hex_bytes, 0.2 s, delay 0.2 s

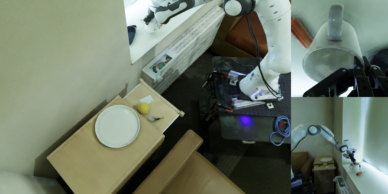R 15 932 1058, -28 94 22, -65 -1 -76, 7. Camera 1266, 0 89 45, 100 0 0

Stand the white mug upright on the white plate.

88D8C27C07E17F779AFFF
